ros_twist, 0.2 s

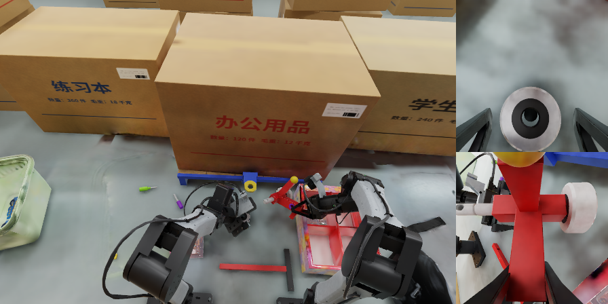R 280 -168 143, 13 77 -62, 52 -59 -62, 28. L 289 12 32, 32 -55 -77, -87 -50 0, 83. Camera -57 55 863, 62 2 -79, 5 -100 1

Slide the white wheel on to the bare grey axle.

right_twist: {linear: {x: 0.000, y: 0.000, z: 0.000}, angular: {x: 0.00, y: 0.01, z: -0.01}}
right_gripper: {position: 0.000}
left_twist: {linear: {x: -0.006, y: 0.003, z: -0.032}, angular: {x: 0.03, y: 0.06, z: 0.00}}
left_gripper: {position: 0.084}
